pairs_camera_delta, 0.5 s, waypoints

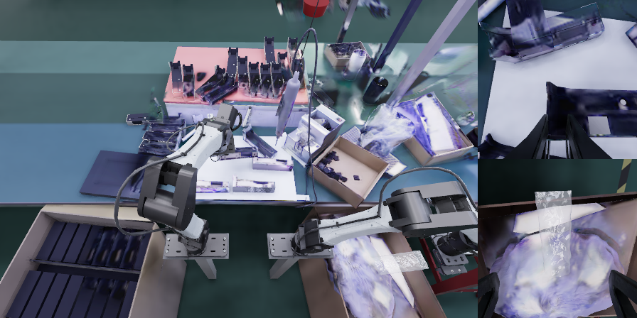R 635 308 804, 11 53 84, 9 84 -54, 97. L -75 -34 886, -10 15 98, 99 -10 12, 17. Camera 843, 1 -54 -84

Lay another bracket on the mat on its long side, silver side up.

R: position x=+0 y=+0 z=+0 grip=+1 | L: position x=+60 y=+21 z=-34 rotation rx=-32.8 ry=+6.2 rz=+1.1 grip=-14
